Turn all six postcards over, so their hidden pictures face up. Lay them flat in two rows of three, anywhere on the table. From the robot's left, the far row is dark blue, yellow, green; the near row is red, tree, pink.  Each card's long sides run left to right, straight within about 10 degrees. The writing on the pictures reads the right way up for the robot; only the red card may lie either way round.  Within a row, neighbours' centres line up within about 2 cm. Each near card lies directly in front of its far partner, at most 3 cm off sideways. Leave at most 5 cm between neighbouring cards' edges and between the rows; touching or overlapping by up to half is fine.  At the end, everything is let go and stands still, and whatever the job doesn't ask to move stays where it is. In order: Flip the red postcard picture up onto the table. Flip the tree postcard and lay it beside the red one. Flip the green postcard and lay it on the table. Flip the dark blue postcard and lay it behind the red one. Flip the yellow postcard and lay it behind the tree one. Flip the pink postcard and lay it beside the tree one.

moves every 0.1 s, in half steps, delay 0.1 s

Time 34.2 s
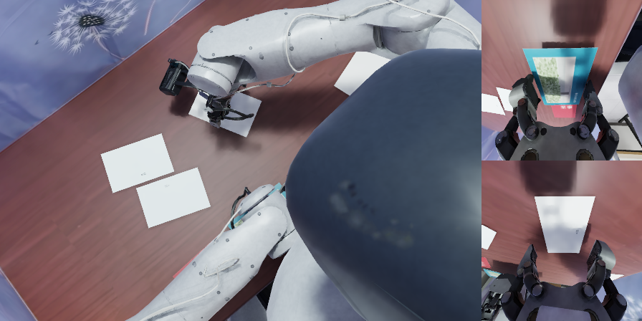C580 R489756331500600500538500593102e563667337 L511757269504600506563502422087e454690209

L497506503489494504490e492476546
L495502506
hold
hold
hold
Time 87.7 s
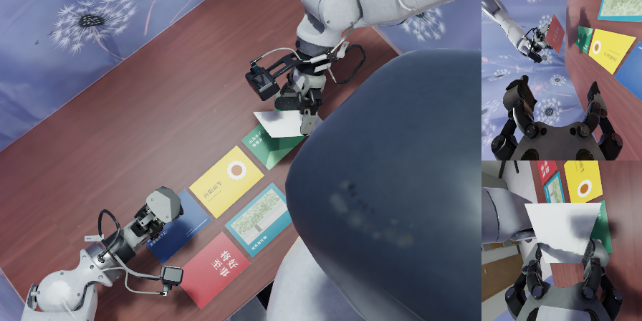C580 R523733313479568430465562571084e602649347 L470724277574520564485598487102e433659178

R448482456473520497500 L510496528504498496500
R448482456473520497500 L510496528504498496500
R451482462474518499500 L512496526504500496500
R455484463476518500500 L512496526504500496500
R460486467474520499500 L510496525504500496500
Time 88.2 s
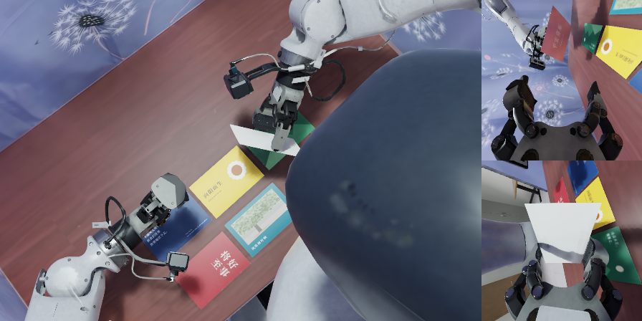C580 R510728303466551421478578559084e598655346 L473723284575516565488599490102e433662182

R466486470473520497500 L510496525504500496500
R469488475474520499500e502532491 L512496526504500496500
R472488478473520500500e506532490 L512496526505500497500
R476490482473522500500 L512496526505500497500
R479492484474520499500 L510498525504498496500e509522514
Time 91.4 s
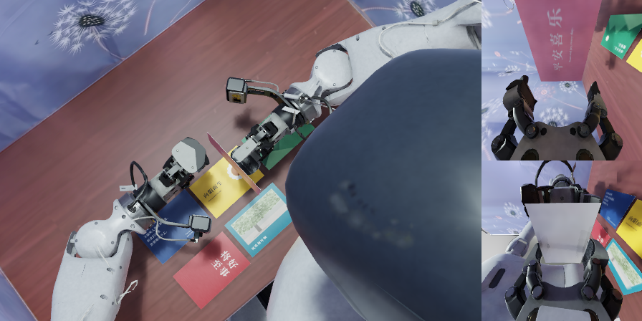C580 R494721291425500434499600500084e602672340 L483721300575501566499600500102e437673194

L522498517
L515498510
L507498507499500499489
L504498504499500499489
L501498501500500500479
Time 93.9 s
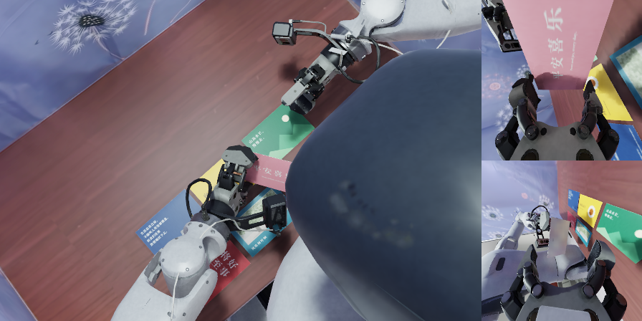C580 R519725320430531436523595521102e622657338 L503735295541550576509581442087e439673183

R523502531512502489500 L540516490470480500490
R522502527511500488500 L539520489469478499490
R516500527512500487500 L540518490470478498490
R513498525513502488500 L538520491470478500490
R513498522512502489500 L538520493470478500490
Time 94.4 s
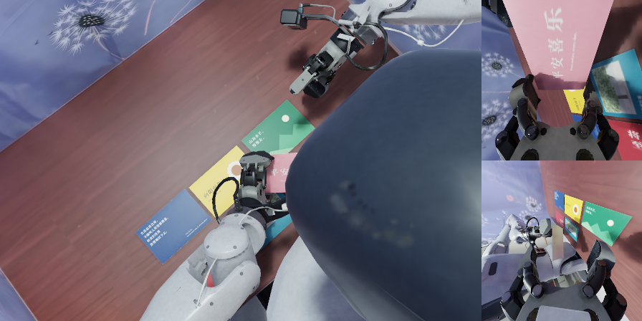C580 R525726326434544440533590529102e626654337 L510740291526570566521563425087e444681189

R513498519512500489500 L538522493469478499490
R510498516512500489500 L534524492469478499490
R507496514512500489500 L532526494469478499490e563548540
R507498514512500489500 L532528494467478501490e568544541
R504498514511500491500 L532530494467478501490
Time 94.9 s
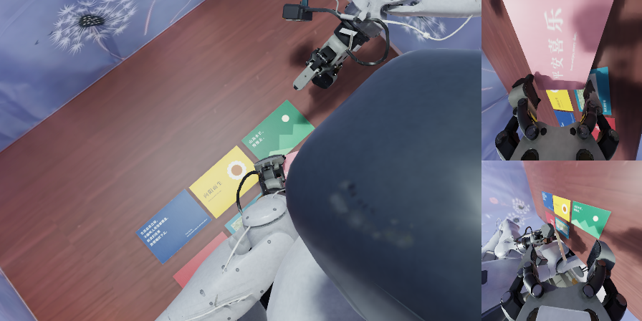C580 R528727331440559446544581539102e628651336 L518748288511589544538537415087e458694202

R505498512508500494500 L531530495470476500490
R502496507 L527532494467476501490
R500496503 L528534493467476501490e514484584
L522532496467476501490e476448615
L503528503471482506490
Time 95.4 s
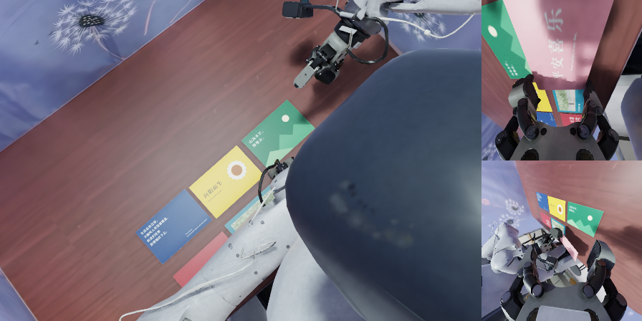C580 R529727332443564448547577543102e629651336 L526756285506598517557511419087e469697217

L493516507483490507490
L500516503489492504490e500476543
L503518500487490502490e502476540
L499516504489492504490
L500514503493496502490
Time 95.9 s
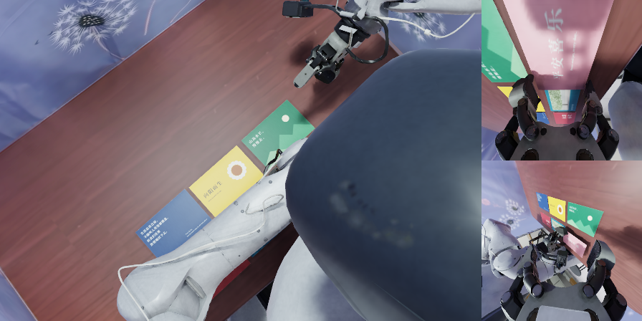C580 R529727332442564449547577543102e629650336 L527761285502600501565500424087e467689233

L501514499e493482520
L501514499e487474523
L495510503
L497508503
L501508501500498500516e491478519
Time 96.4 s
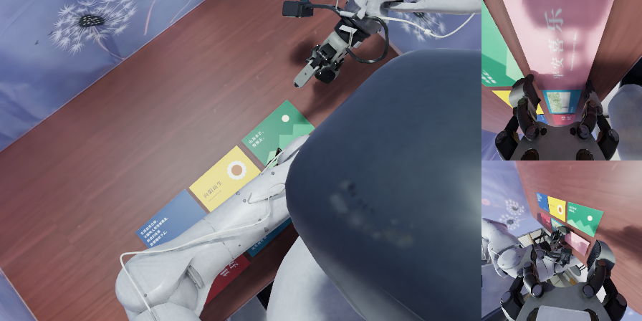C580 R529727332442564449547577543102e629650336 L527764285501600499566499425087e467686237

L501506501501498499516e489470525
L493502505503502503512
L496500502
hold
hold
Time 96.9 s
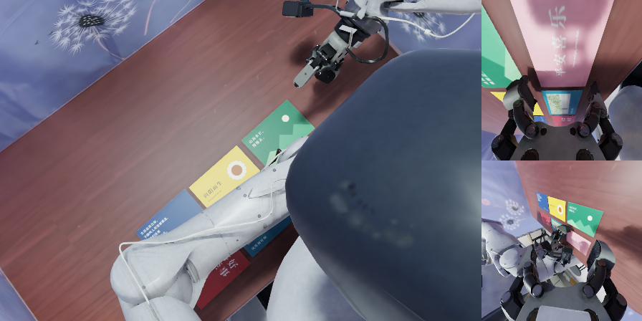C580 R529727332442564449547577543102e629650336 L527765285501600499566499425102e465681240

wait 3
L491490498
L484478494e473462516
L464470484e453448511
L445466481
L440468474
L443468471
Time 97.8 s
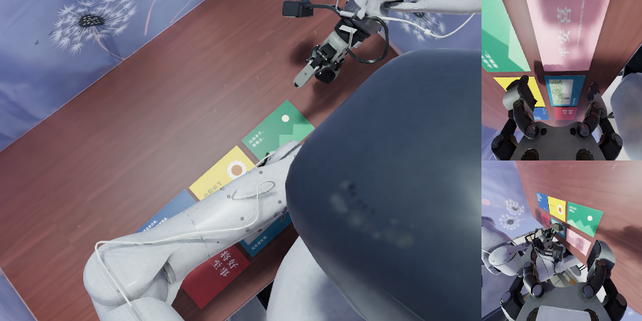C580 R529727332442564449547577543102e629650336 L520758281501600500566499424102e456674240

L442470472e444446482
L442470472e445440484
L436472476
L439474473
L441474470
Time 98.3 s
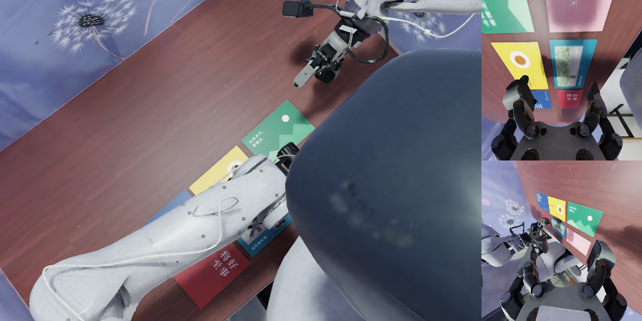C580 R529727332442564449547577543102e629650336 L506751274501600500566499425102e443663233

L441474470e458448463
L443474471e461444463
L439474473
L440476471
L440476471
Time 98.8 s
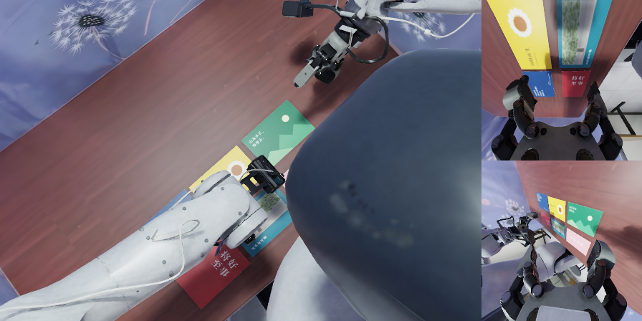C580 R529727332442564449547577543102e629650336 L491744267501600500565499424102e433653221

L440476471
L441476470
L441476470
L443476471e485460439
L442476472e490462438
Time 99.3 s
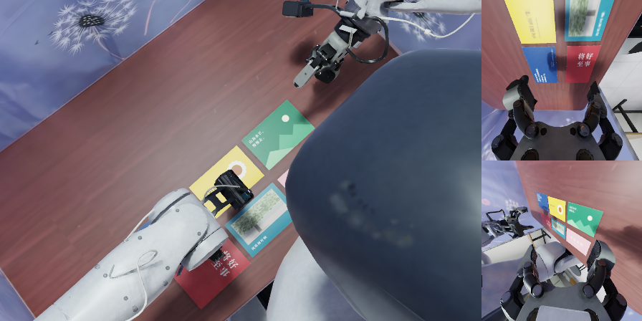C580 R529727332442564449547577543102e629650336 L477738259501600500565499424102e428645205

L440474471
L440476471
L441476470
L444478472
L449480476
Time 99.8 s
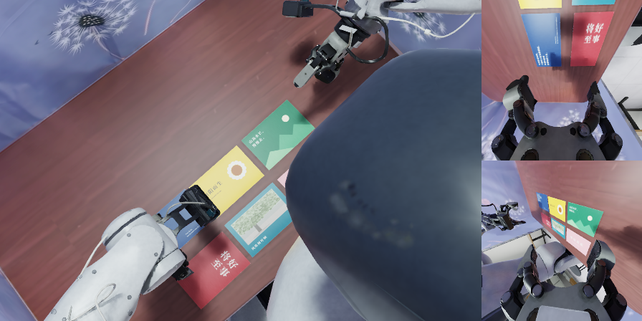C580 R529727332442564449547577543102e629650336 L462732252501600499565499424102e427637189

L455482479
L459484480
L462486483
L466488484
L469490486
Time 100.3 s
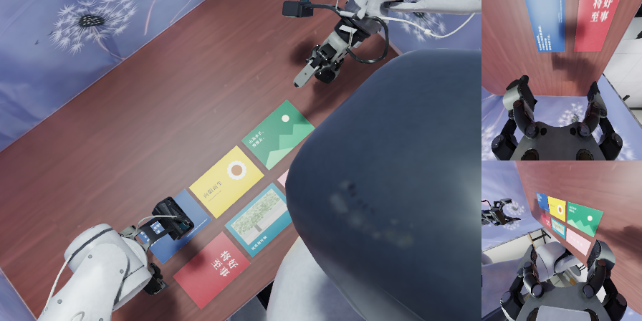C580 R529727332442564449547577543102e629650336 L452728247501600500565499424102e429634178

L472492489
L475492489
L480492490
L486494495
L487496497
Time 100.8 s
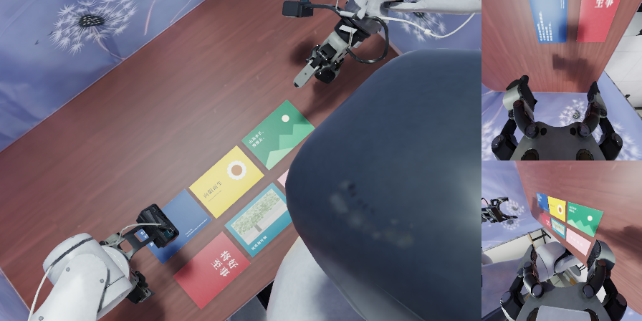C580 R529727332442564449547577543102e629650336 L446726244501600499566499424102e431634172

L487496494
L490496496
L489496498
L487494497
L487494497
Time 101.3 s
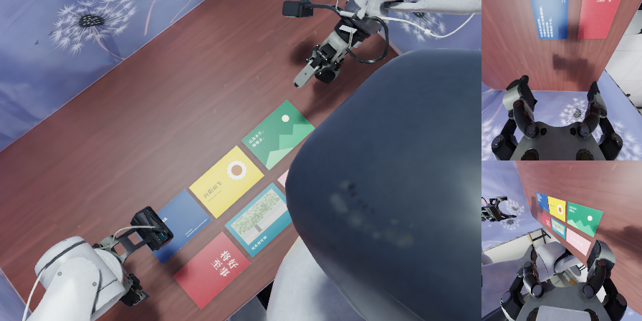C580 R529727332442564449547577543102e629650336 L444725243501600499565499424102e431633170

L488496495
L493498496
L496498499
hold
hold
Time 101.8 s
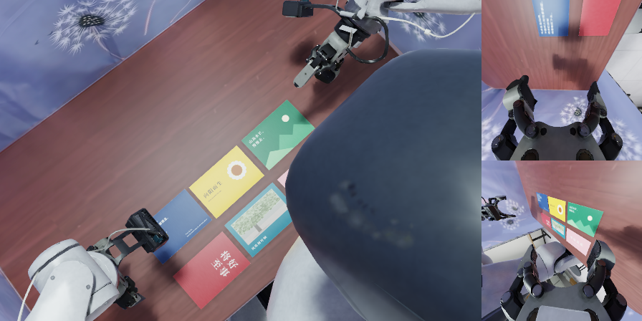C580 R529727332442564449547577543102e629650336 L443725242501600500566499425102e432633169

hold
hold
hold
hold
hold
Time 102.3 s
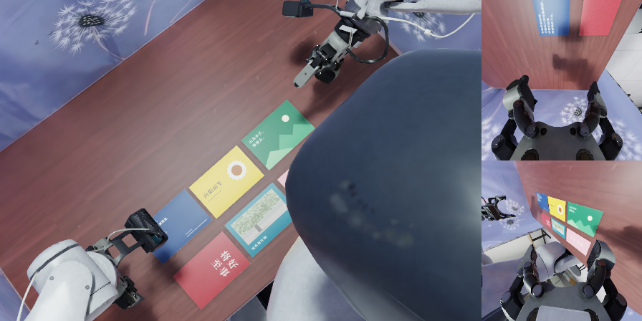C580 R529727332442564449547577543102e629650336 L442725242501600500566499425102e432633169

hold
hold
hold
hold
hold
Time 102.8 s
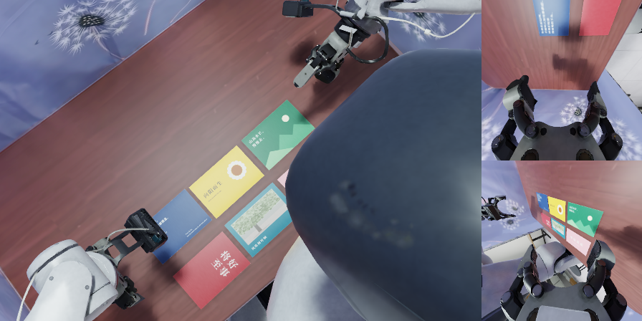C580 R529727332442564449547577543102e629650336 L442725242501600500566499425102e432633169

done
